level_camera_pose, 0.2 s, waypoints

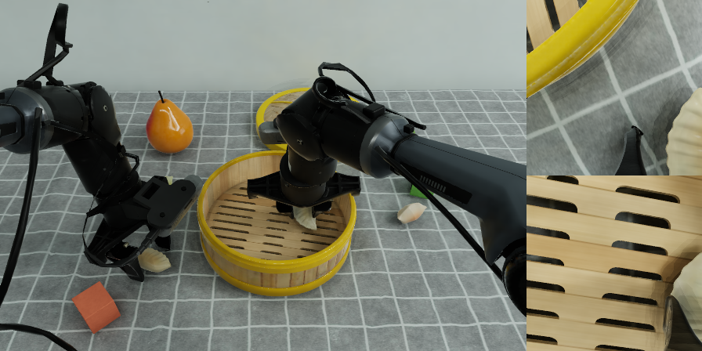R 60 468 434, 8 95 31, 100 -7 -3, 23. L -151 483 364, 16 98 -9, -39 -2 -92, 56. Camera 503, 0 68 73, 100 0 0
R515617359508595531600493497023 L462621341516598491461498408056

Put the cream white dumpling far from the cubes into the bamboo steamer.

R515616359507595531600493497000
